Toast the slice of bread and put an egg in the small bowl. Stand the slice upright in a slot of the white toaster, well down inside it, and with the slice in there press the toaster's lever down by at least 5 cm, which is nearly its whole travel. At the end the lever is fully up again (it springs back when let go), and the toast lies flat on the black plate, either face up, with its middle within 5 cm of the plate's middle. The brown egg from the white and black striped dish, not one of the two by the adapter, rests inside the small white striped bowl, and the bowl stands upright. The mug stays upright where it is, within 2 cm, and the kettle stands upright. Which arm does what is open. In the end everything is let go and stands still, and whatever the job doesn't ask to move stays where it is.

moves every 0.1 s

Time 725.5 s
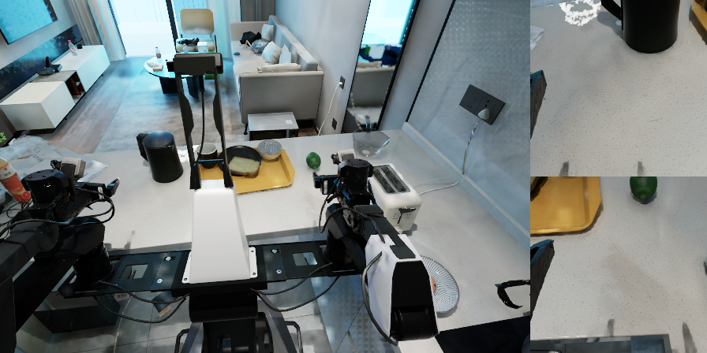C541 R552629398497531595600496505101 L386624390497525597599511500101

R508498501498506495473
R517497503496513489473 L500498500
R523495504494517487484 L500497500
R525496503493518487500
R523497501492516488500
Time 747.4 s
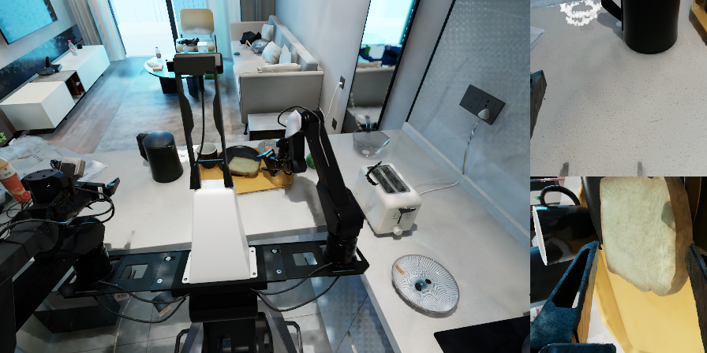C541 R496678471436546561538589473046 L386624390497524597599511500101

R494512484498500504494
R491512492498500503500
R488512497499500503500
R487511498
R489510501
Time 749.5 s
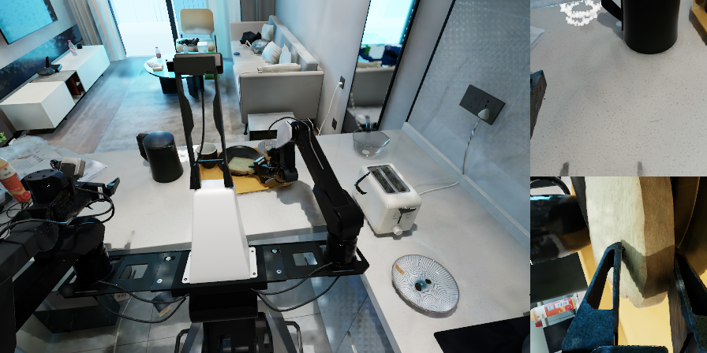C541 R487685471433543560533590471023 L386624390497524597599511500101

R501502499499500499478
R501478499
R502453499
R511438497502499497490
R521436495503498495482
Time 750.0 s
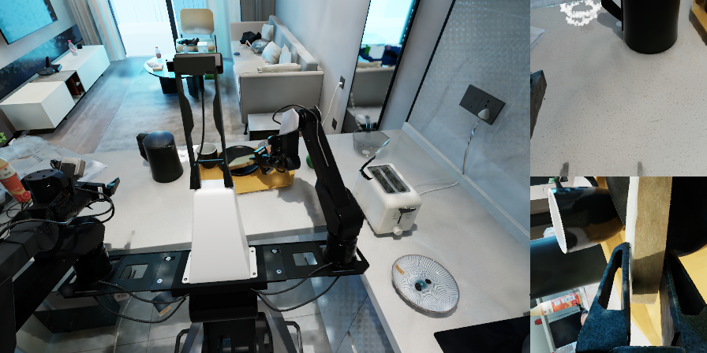C541 R489670469433547558537588470014 L386624390497524597599511500101

R535446490503496491487
R545450490504496489487
R550451491505496488487
R550453489505496488490
R548455490505497489490
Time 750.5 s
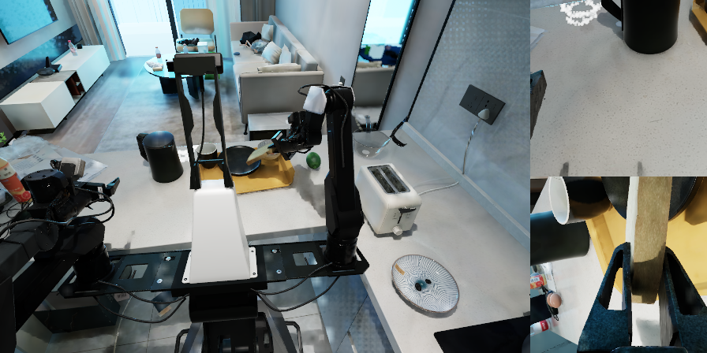C541 R510652462440560553557578477014 L386624390497524597599511500101

R546457490505497489490
R540463492505497491490
R535466495505498492490
R533472494504498492490
R532474493504497492490
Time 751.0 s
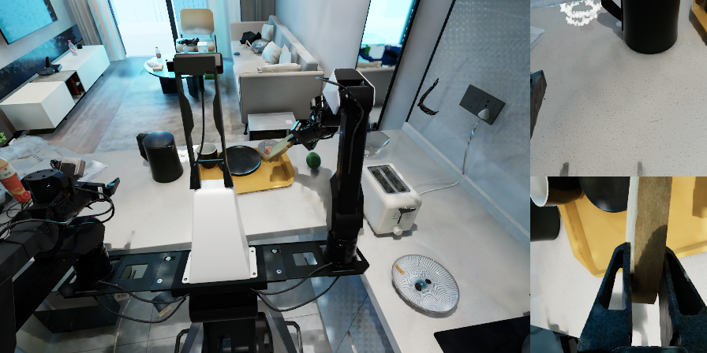C541 R527639455447568550571568483014 L386624390497524597599511500101

R532475492505497492490
R533475492505498492490
R534477491504498492490
R534478491504498491490
R534480490504498491490
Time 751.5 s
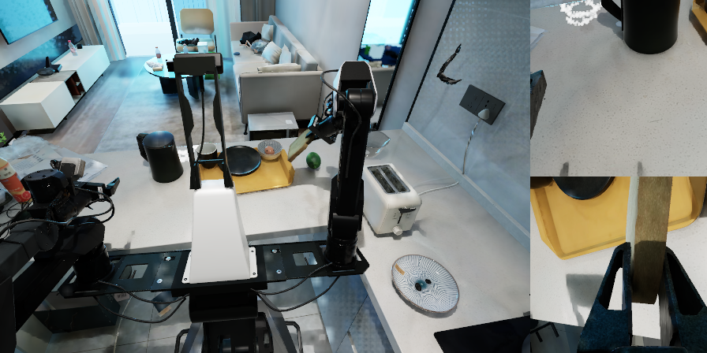C541 R543631449454574548581557490014 L386624390497524597599511500101

R534480490504497491490
R535482489504498490490
R535483489504498490490
R535484488504498490490
R536485488504498490490
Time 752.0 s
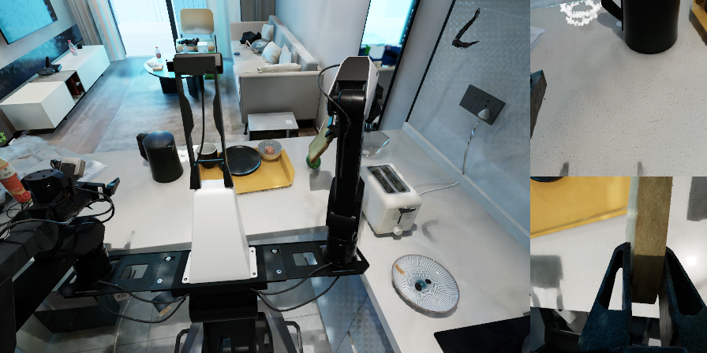C541 R558625441463580548590544498014 L386624390497524597599511500101

R536486487504498490490
R536488487504498490490
R536490487503498490490
R537491486503498490490
R537491486503498490490
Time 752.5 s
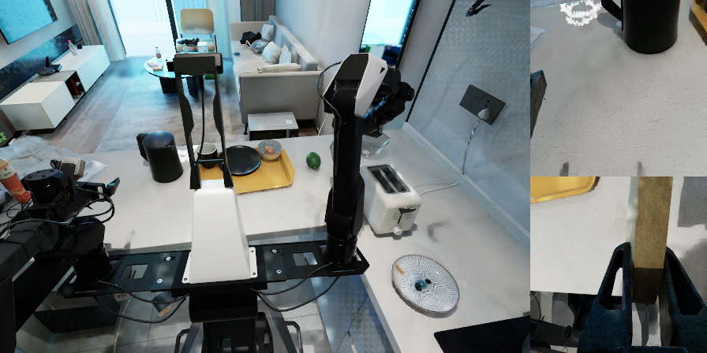C541 R574621433473583549596528506014 L386624390497524597599511500101

R537492485503499490490
R536492485503498490490
R536492484503498490490
R524494491502500494490
R521494492502500494490
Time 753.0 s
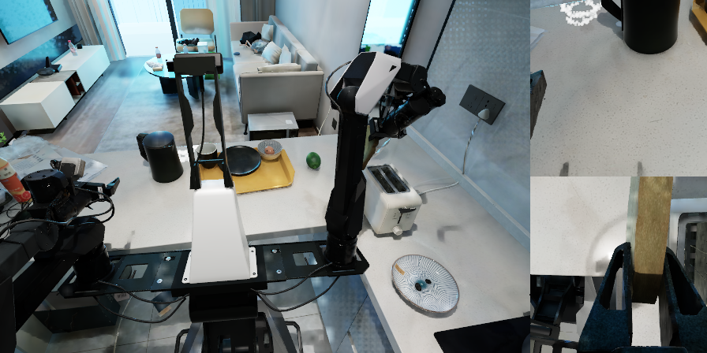C541 R589619426482585550598514511014 L386624390497524597599511500101

R521494492502498493490
R524494491502499493490
R515496495502499496490
R512496496502499496490
R512496497502499495490
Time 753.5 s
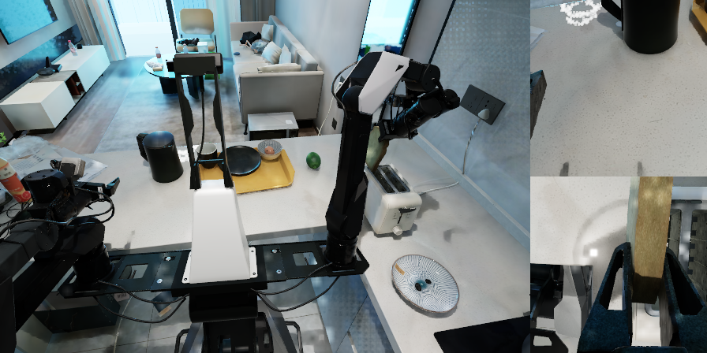C541 R595617423487585550599507514014 L386624390497524597599511500101

R513496496502499495490
R511496497501499496490
R510496497501499497490
R510496498502499496490
R510497497502500496490
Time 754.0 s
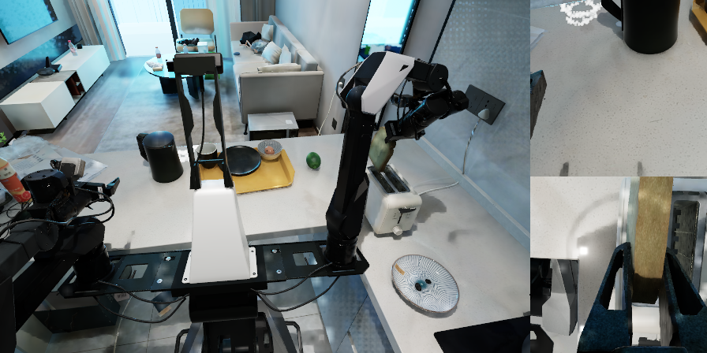C541 R599617420490586551599503515014 L386624390497524597599511500101

R509496498502499496490
R507497499501499497490
R504498501
R502498501
R502498501
R502498501
R502498501
R502498501
R502498500
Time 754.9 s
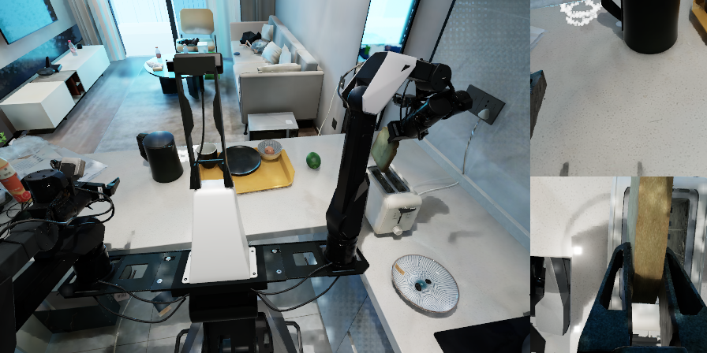C541 R601616420491585551599501515014 L386624390497524597599511500101

R501499500
hold
hold
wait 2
R502505492496500500490
R505511483493500499490
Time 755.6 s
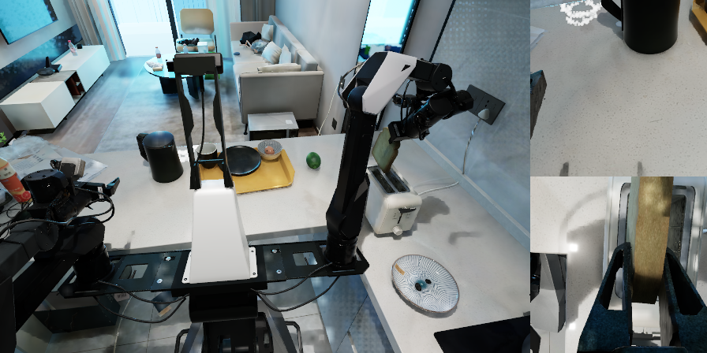C541 R602617418493587549599499517014 L386624390497524597599511500101

R506518480491501499490
R505522481492502500490
R502527489495501500490
R500531495
R498533499
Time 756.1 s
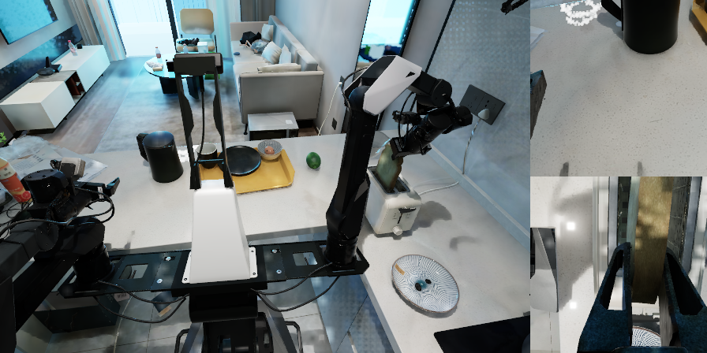C541 R605628412495591542599499514014 L386624390497524597599511500101

R497534500
R498531499
R498526499
R498522499
R498514499
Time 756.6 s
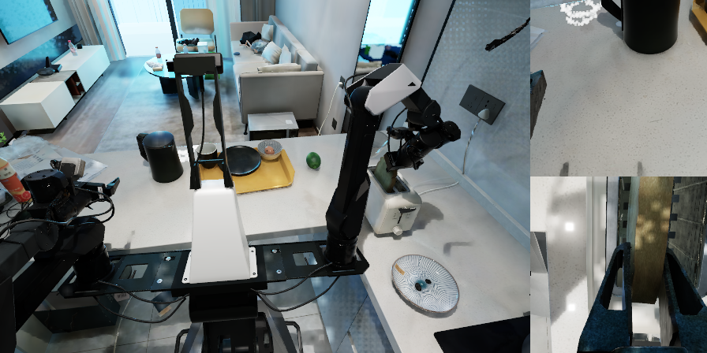C541 R604640412495591542599499515014 L386624390497524597599511500101

R498511499
R499511500
R498512500
R498511500
R498509500
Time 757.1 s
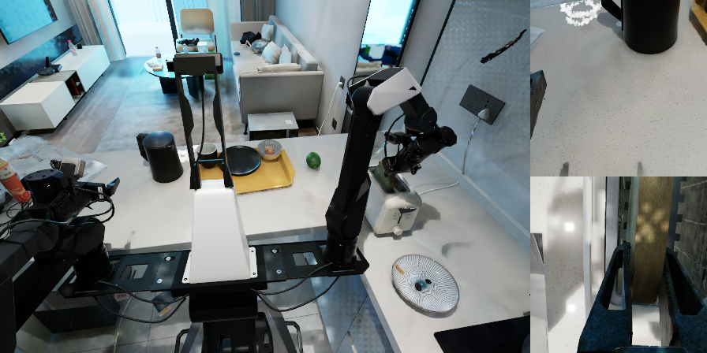C541 R604645413495591542599499515014 L386624390497524597599511500101

R499509499
R499509499
R499508500
R498505500
R498502500
